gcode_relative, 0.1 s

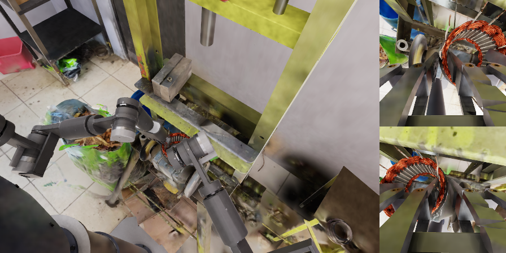R 479 -29 846, 44 18 -88, 24 -97 -8, 19. L 446 78 843, 25 -4 -97, 27 -96 11, 19. Camera 181 -251 1654, 41 31 -86, 62 -79 0

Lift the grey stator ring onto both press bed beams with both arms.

T1 G91 G1 X-3.3 Y0.1 Z2.1 A0.1 B0.6 C0.0 S0.0
T2 G91 G1 X-2.6 Y0.4 Z2.8 A0.0 B0.1 C-0.5 S0.0
